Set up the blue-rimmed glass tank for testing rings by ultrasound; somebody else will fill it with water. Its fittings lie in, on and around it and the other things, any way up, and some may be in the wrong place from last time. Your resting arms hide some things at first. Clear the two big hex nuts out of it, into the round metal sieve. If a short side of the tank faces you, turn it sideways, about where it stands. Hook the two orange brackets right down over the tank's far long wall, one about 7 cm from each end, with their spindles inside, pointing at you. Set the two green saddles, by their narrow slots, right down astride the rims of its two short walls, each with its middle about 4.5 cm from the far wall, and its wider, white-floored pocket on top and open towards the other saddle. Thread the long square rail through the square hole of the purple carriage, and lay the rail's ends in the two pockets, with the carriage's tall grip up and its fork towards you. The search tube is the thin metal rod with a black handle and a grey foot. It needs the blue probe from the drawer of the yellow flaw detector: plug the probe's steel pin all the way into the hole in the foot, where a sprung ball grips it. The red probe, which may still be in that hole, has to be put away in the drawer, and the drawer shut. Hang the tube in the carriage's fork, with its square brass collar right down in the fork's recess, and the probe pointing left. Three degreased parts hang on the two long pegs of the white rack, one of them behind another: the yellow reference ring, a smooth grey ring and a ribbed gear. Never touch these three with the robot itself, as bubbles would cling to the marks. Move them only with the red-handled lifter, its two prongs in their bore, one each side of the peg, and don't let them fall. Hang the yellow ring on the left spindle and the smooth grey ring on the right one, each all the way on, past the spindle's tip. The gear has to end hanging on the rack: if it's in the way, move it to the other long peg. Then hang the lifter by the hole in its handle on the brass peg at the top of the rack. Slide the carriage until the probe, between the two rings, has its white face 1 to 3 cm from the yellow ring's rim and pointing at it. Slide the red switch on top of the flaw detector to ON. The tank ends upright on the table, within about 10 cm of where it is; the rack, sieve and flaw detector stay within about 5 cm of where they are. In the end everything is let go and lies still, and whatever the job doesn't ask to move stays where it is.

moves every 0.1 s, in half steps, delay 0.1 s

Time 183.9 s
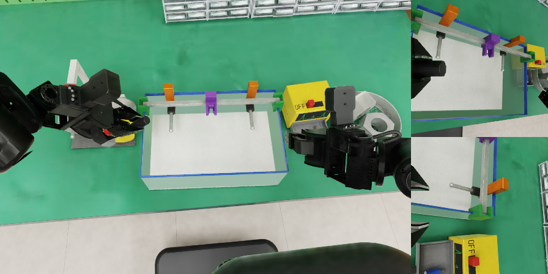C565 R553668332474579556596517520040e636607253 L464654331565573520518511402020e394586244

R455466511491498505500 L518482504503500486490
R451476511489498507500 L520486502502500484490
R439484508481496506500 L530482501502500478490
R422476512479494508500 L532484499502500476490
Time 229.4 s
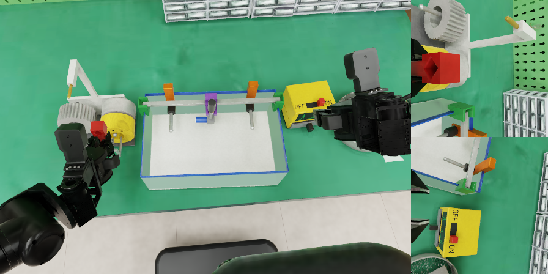C565 R570657339486582556597499526032e637604253 L435674336497552586600499504018e391602228

L496492558
L497490546
L499488534
L498478518
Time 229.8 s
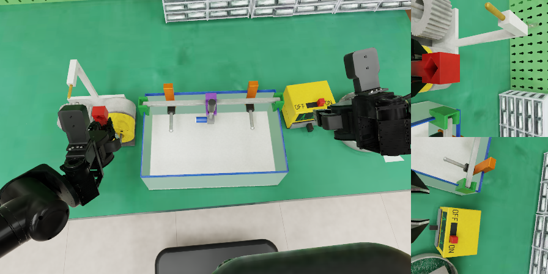C565 R570657339486582556597499526032e637604253 L435673345497551586600499504018e393604232

L499468508
L498464502
L498464500
L500472476
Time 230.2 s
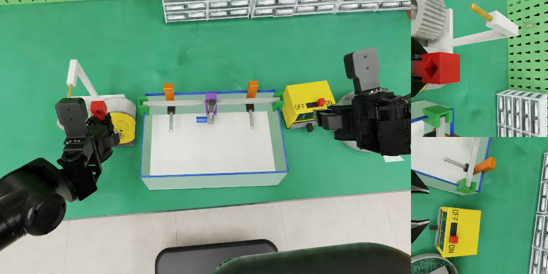C565 R570657339486582556597499526032e637604253 L435669344497552585600499504018e392602231

L501480454
L502492438
L503500434
L504496436
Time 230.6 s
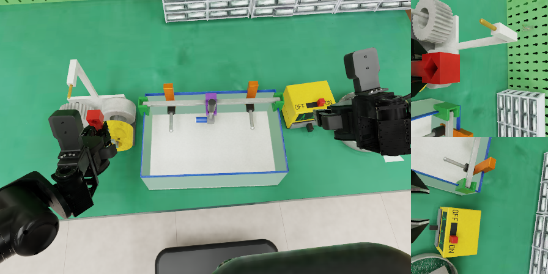C565 R570657339486582556597499526032e637604253 L435667334497551586600499504018e390598225

L503492434
L506460444
L505432454
L505404466
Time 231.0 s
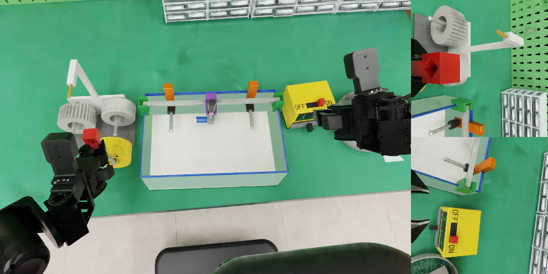C565 R570657339486582556597499526032e637604253 L436661321497553585600499505018e387592216

L505392472
L519388476
L528390479
L557406490506504501490
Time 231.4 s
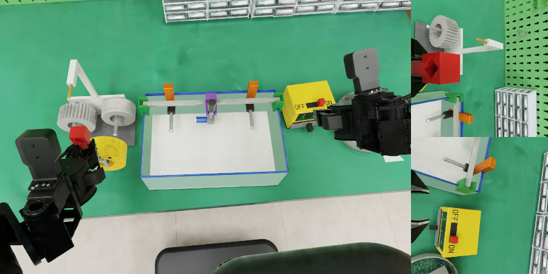C565 R570657339486582556597499526032e637604253 L439642315497553585600498505018e386584210

L576420500506504501490
L588450507504506498490
L581470514504504500490
L573486511
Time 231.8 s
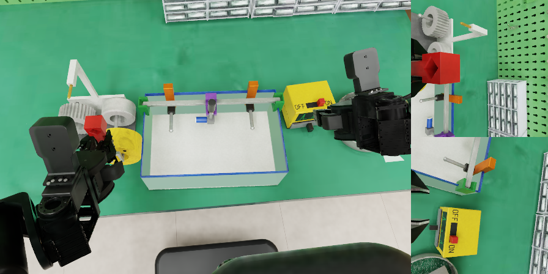C565 R570657339486582556597499526032e637604253 L453633315496552585600500505018e387588217

L573496515502504498490
L570508521
L564514521e530566563
L554530520e531568547
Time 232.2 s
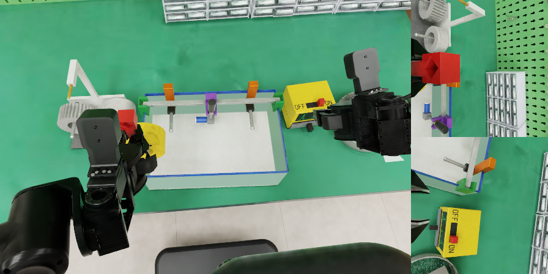C565 R570657339486582556597499526032e637604253 L467635318497552586600500503018e391598232

L544544525502502498490
L538550524
L524558521
L512564521
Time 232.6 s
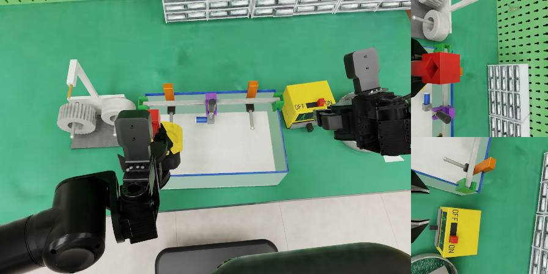C565 R570657339486582556597499526032e637604253 L475644323499550586600499502018e397609239

L506566521
L504564521
L502558518
L499552514
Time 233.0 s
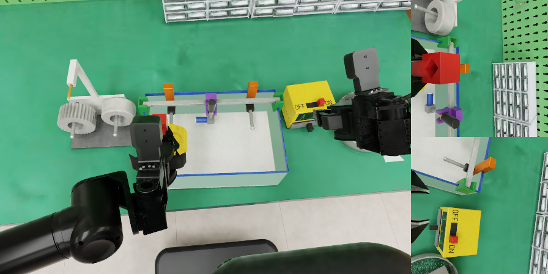C565 R570657339486582556597499526032e637604253 L475657328498551586600499502018e400614240

L501540512
L499522508
L501516508
L501516510
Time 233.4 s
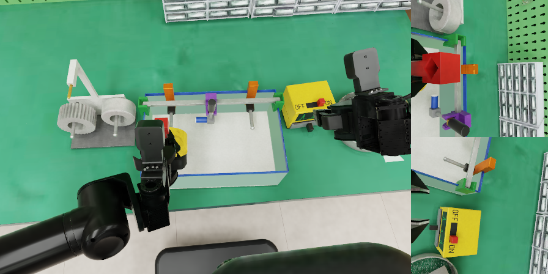C565 R570657339486582556597499526032e637604253 L475664330498551586600499502018e402617241

L501516508
L499512506
L501510506
L501512506
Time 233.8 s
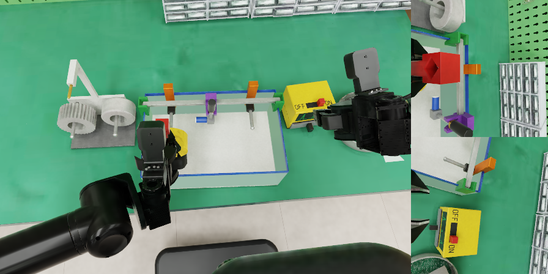C565 R570657339486582556597499526032e637604253 L475667331498551586600499502018e403619241

L501512506e505512494
L501510506
L500502504
L500494504
